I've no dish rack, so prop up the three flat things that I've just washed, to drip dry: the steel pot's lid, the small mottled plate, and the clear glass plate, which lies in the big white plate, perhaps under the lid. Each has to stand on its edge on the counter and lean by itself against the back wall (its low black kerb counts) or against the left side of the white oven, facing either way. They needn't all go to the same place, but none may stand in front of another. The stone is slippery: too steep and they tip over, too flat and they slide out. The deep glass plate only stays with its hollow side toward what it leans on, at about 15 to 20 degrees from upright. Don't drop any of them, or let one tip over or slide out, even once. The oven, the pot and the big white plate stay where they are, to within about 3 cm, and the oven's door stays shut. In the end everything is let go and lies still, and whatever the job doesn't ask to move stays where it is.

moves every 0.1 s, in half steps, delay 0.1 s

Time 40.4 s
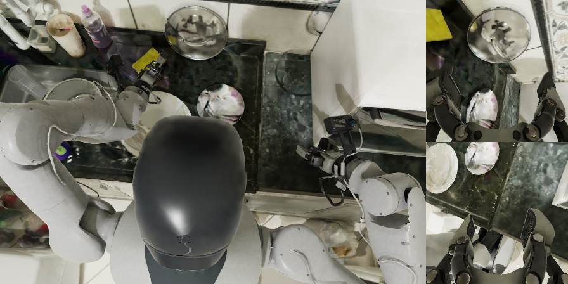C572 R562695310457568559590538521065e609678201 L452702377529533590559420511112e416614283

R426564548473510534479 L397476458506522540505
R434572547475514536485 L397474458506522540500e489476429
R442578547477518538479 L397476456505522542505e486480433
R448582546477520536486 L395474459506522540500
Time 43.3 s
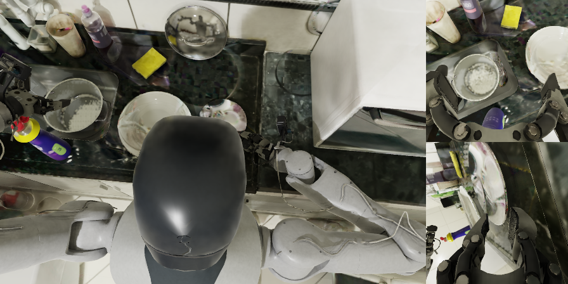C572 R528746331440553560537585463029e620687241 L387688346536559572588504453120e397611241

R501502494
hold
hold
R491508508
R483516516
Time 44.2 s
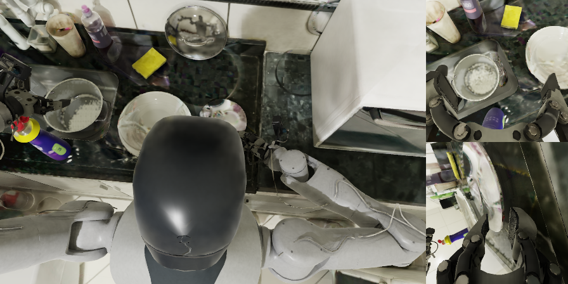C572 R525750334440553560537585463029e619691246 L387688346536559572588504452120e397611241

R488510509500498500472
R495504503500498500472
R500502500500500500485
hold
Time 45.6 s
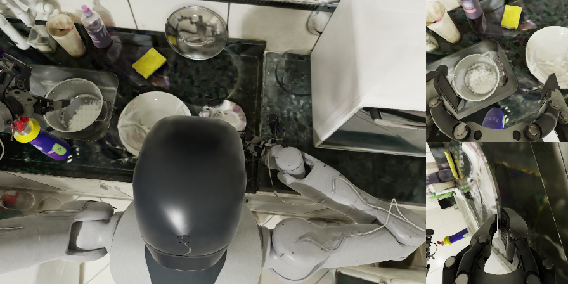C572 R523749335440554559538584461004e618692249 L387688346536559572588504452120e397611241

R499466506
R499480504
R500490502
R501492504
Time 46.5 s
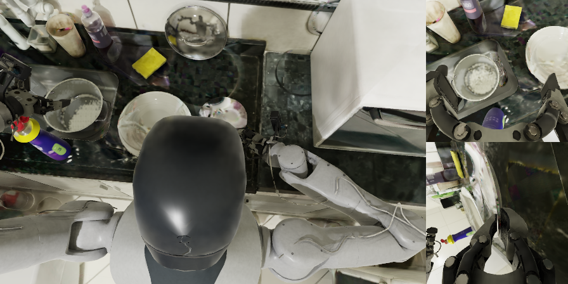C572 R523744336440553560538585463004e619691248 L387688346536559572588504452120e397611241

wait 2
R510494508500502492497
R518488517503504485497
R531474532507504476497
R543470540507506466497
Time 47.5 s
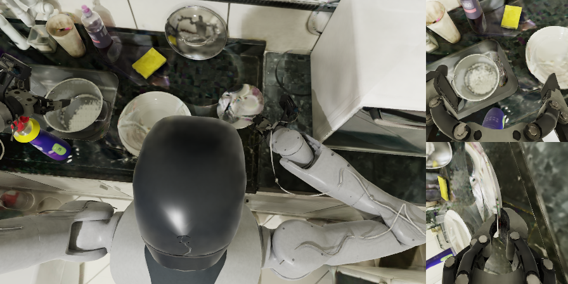C572 R538736347469568567565566462004e618688254 L387688346536559572588504452120e397611241

R557452557511508455497
R559454555511508455497
R563452556510508453497
R571446557512508448497
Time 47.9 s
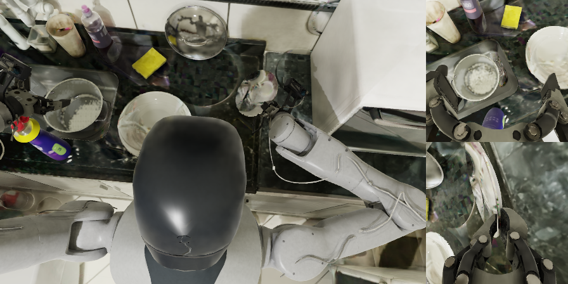C572 R552729358498570571582542460004e614675265 L387688346536559572588504452120e397611241

R574444558511508447497
R573448554512508448497
R574454552510510449497
R575460547508510449497e430406535
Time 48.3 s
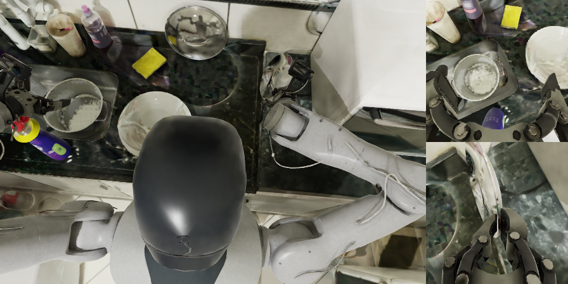C572 R566720368527561574589514457004e605654273 L387688346536559572588504452120e397611241

R577472543509508453497
R577482537507508458497
R568508522504506471497e464474522
R558522512502504479497e471482516
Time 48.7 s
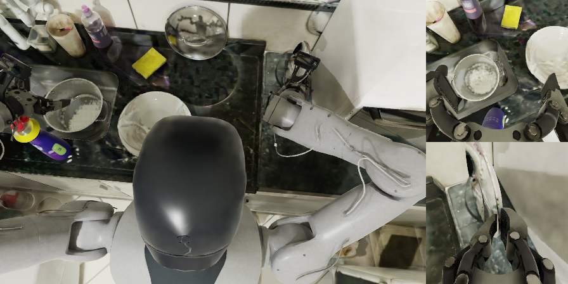C572 R580717375545548575588493453004e597644278 L387688346536559572588504452120e397611241

R546522505499502488497
R535522501
R520514500e489490504
R514504499e487488505
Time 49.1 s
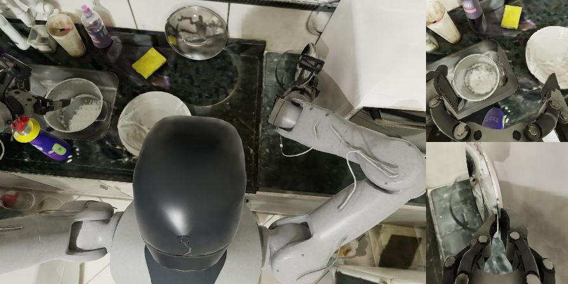C572 R586722375547547575587489452004e594643279 L387688346536559572588504452120e397611241

R507490503
R505494503
R505496503
R506496501
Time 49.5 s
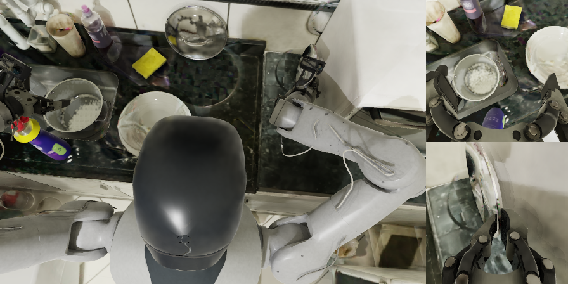C572 R586722376547547575587489452004e593642280 L387688346536559572588504452120e397611241

R504498501
hold
hold
hold
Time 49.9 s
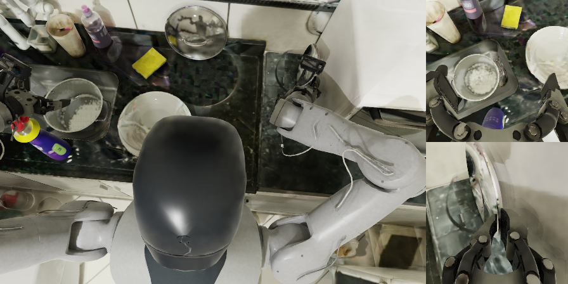C572 R587721376548546575587488452004e592641280 L387688346536559572588504452120e397611241

hold
R500504500
R500508500
R500510500e473480510
R500508500e464472512
R502504500
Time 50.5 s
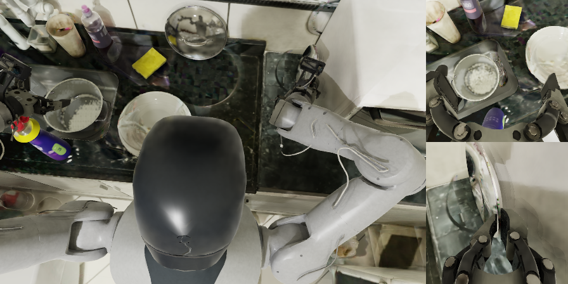C572 R587723376547546575587489452004e590640281 L387688346536559572588504452120e397611241

R502508498
R502512498e473486510
R502514498e466482511
R500500500500500500497
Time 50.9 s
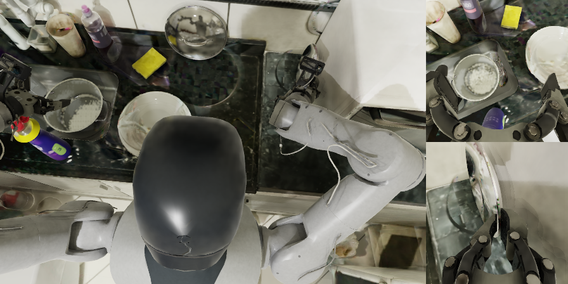C572 R587723377547545576587489452004e586638283 L387688346536559572588504452120e397611241

R500500500
hold
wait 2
R504502499
R508502498
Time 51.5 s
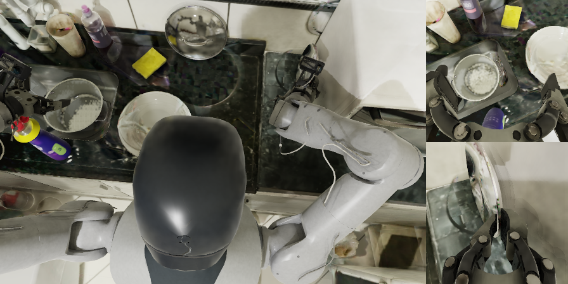C572 R587723377547545576587489452004e584636283 L387688346536559572588504452120e397611241

R510502498
R510502498e484490501
R510502498e482488502
R509500496
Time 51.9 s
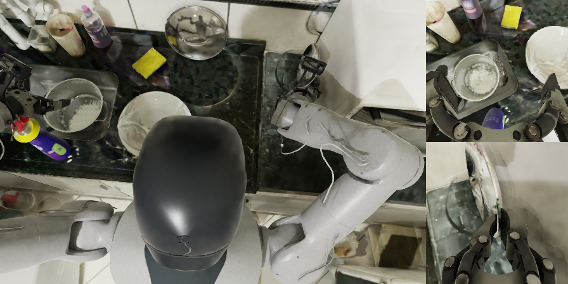C572 R588723377547545576587490452004e583636283 L387688346536559572588504452120e397611241

R511502496
R508502498
R508502498
R510502498
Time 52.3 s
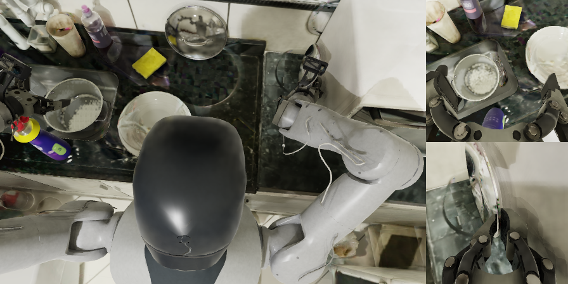C572 R589723377547545576587489452004e582635283 L387688346536559572588504452120e397611241

R514502497e494496499
R510502498e492494500
R500500500500500500497
hold
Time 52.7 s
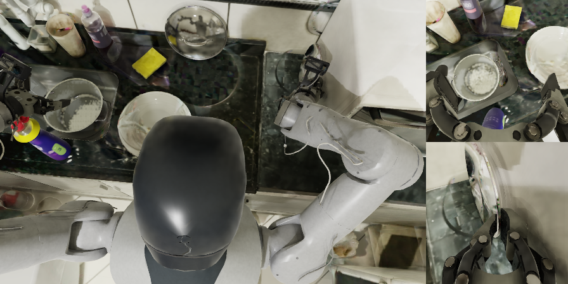C572 R590723377547545576587490453004e581634283 L387688346536559572588504452120e397611241

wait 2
R502500500500500500514
R502500500500500500510
R502500500500500500507
hold
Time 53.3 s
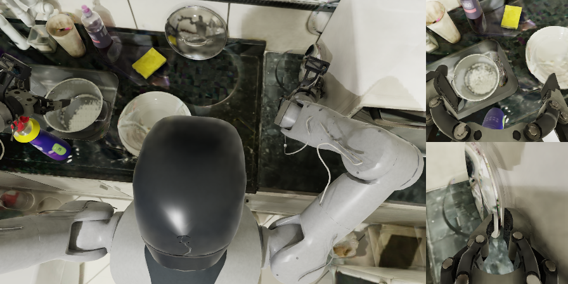C572 R590723377547545576587490453013e581634282 L387688346536559572588504452120e397611241

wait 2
R491494488
R485488477
R475480467
R467474462
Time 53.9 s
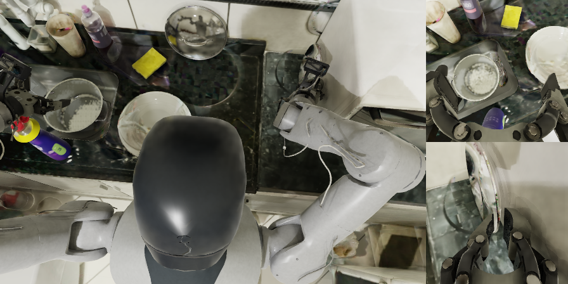C572 R588721373547545576587490452013e581632280 L387688346536559572588504452120e397611241

R467474468
R472478473
R483486485
R493496495e487490497
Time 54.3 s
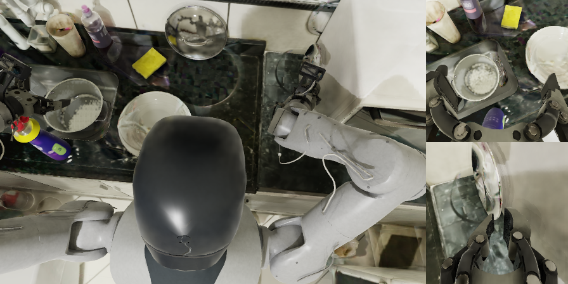C572 R583717367547544576587490452013e581628276 L387688346536559572588504452120e397611241

Re488494501
hold
hold
hold
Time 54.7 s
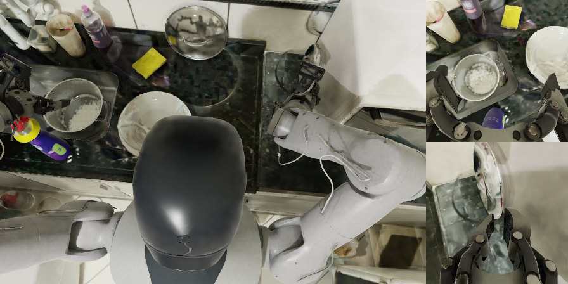C572 R583717367546545577587490453013e580627275 L387688346536559572588504452120e397611241

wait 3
R484502493497498507500
R468504486494496511500
R442504476493490524500
R422504467492488532500
R408504462489486537505
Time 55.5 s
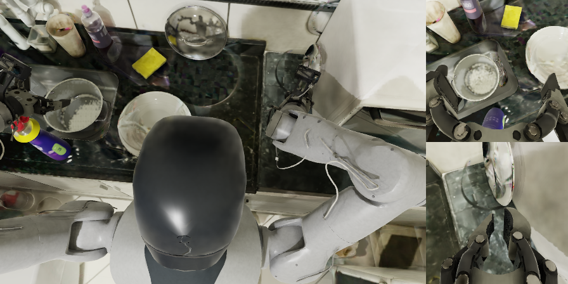C572 R575719363537554576590498457013e581626272 L387688346536559572588504452120e397611241

R397506458488484539505
R397504456488484539505
R397504456488484539500
R399504456488484539500
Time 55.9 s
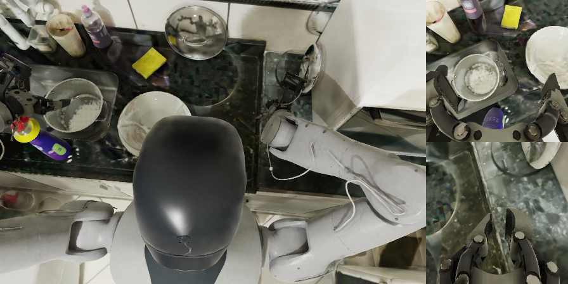C572 R552721353508570571592523467020e588627264 L387688346536559572588504452120e397611241

R399506456488484539500e544530487
R399506456486484540500e544536497
R396508454484484540500
R398508454486484540505
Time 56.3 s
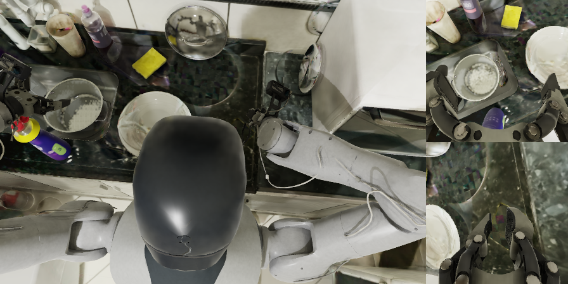C572 R531723343480575563585545474020e595632263 L387688346536559572588504452120e397611241

R400510452486484540505
R400512452484484540500
R398512454484484540500
R399516456484484538500
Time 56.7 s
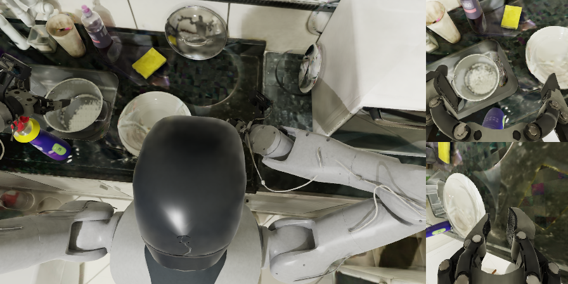C572 R509725334451571551572566477024e598638269 L387688346536559572588504452120e397611241

R399520456484484538500e503552561
R405528465484486532500e491556571
R408532472486488530500
R424538487492490520500
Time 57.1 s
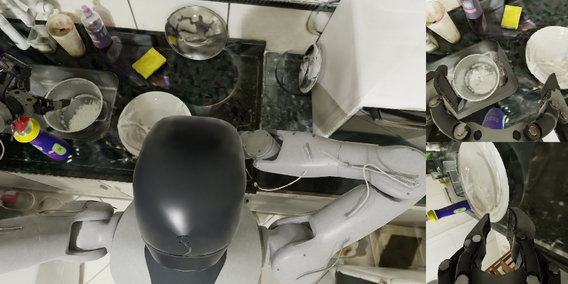C572 R491728327432562539557579477024e597646279 L387688346536559572588504452120e397611241

R440544498494494509500
R457536507
R467530509
R483516506
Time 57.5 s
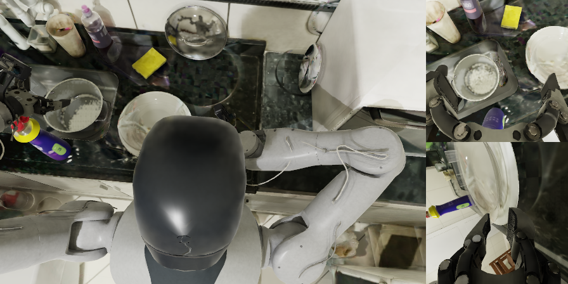C572 R480736327426558535553582476024e589652290 L387688346536559572588504452120e397611241

R494506501
R498498502
R499498504
R499498504
R499498504
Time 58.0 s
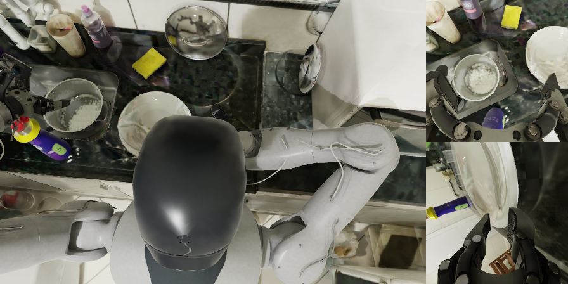C572 R479737327426558534553581476024e588653292 L387688346536559572588504452120e397611241

hold
hold
R489508506
R478516511
R473520510
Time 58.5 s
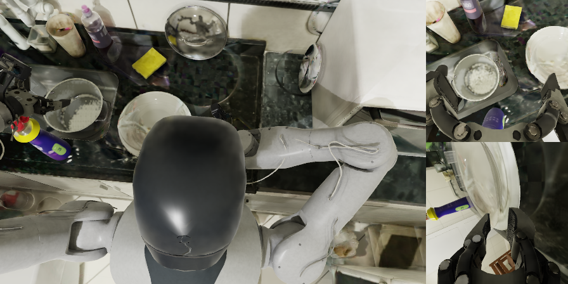C572 R477738329426558535552582476024e586654294 L387688346536559572588504452120e397611241

R475520509
R477518509
R479516508
R487510505500500500476
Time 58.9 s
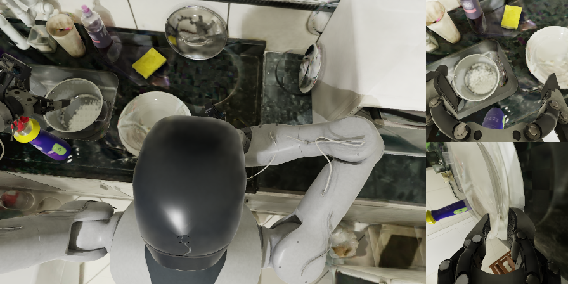C572 R473741331426558535553582476024e582656298 L387688346536559572588504452120e397611241

R496504501500500500476
R500500500500500500488
hold
hold
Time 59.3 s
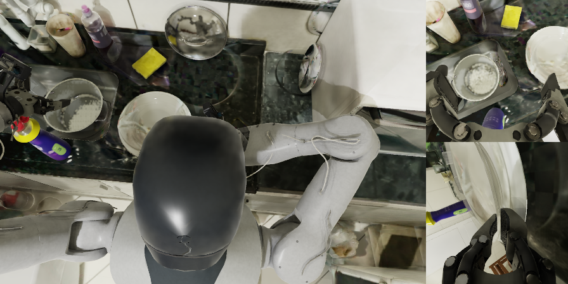C572 R471742331426557535552582476004e580656298 L387688346536559572588504452120e397611241

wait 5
R500488500
R500476500
R500452500
R496434501
R493436506
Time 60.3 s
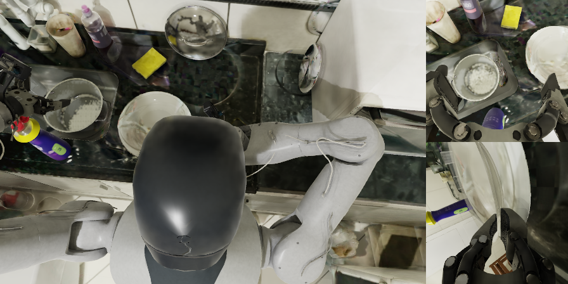C572 R472736330427560534554580475004e582653296 L387688346536559572588504452120e397611241

R495448505
R496470503
R495482503
R496490503
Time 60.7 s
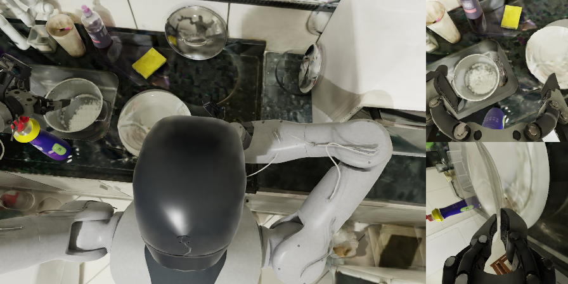C572 R472731330427559534554581476004e583650294 L387688346536559572588504452120e397611241

R496490503
R496490503
R496492503
R496494501
R498496500
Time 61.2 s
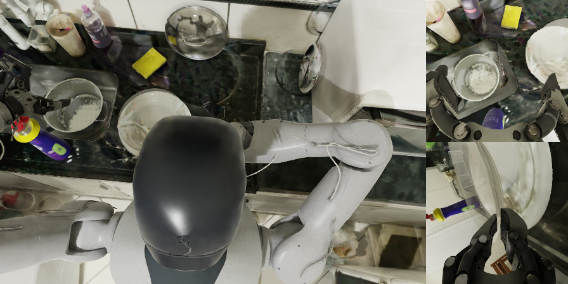C572 R472730331426558534553581476004e583650294 L387688346536559572588504452120e397611241

hold
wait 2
R512496498495504505498
R525494495490506510498
R549490492483512518498
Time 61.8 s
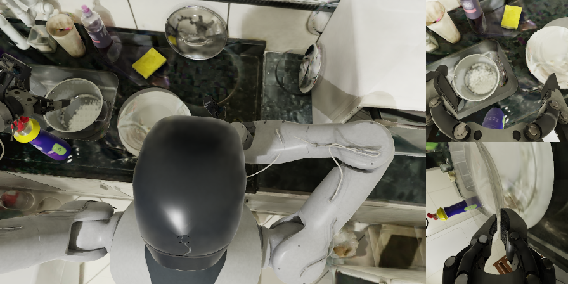C572 R473729330425557534550582474004e586651292 L387688346536559572588504452120e397611241

R567486488477518525498
R577482488472522531498
R581480487470524533498
R583480489471524535498
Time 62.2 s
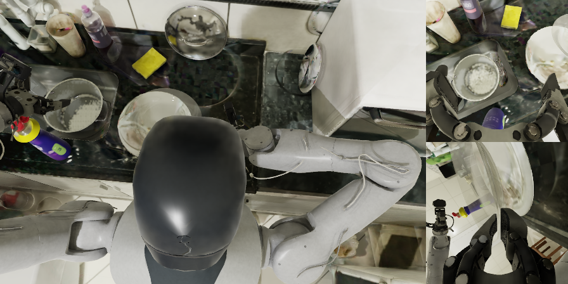C572 R486725327419548534530584454004e601657280 L387688346536559572588504452120e397611241

R583480487469524535498
R583482487469526535498
R581480487471526535498e555588366
R581480485469524535498e537600355
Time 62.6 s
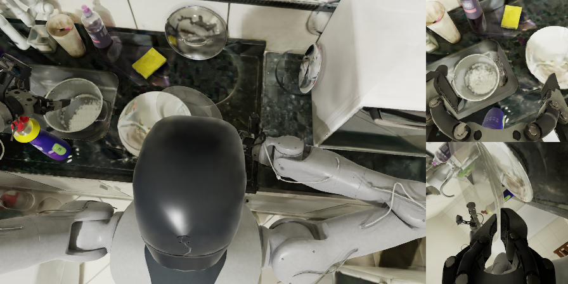C572 R504721324415535540498574432004e616673254 L387688346536559572588504452120e397611241

R581476485469524539498
R579474487471526539498
R579474487471526539498
R581474485471526539498
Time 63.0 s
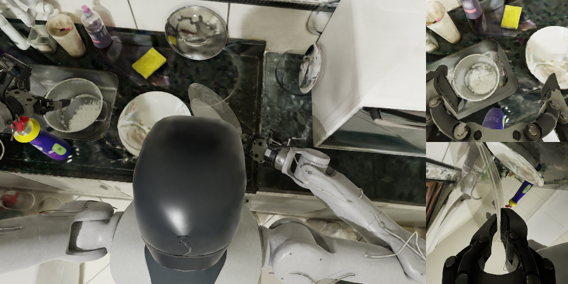C572 R520718320415523547470552420004e617692226 L387688346536559572588504452120e397611241

R581476485473526536498
R578478483473526536498
R578478482471526537498
R577480480471524535498
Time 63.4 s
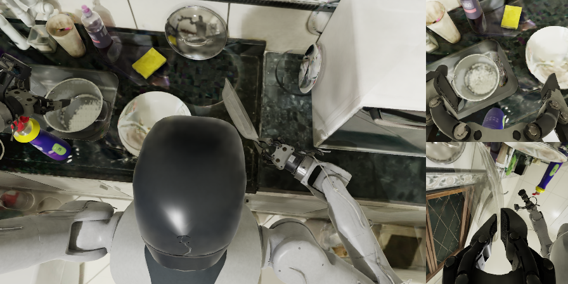C572 R537713317420513559445524420004e607701204 L387688346536559572588504452120e397611241

R577482480470524533498e459474431
R578486482470524533498e467456440
R575492480470524531498
R576494482470524531498
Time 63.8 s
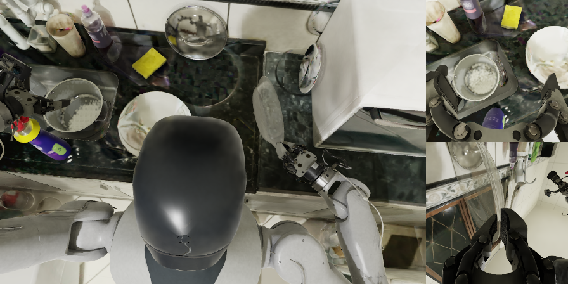C572 R551710314428508569430496428004e600696192 L387688346536559572588504452120e397611241

R578494483470524533498
R575502488471522529498e529274531
R570518491470520525498
R558538494472514522498e539240653
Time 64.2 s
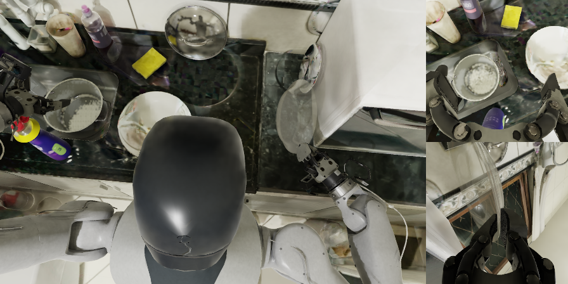C572 R568707312441507580422470445004e599671192 L387688346536559572588504452120e397611241

R559550498474512520498e535308658
R549556498479506515498e532386632
R536558496486500509498e529456590
R513536495491498506498
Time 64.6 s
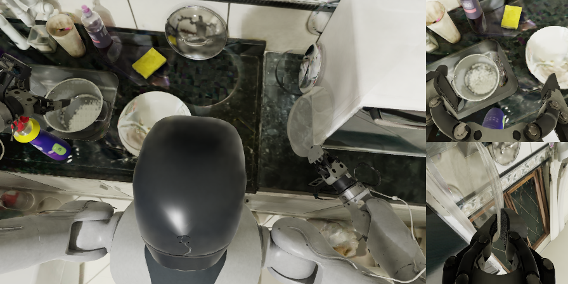C572 R577713312445511583422460453004e603647207 L387688346536559572588504452120e397611241

R500508498
R496498499
R496498499
R496498499
hold
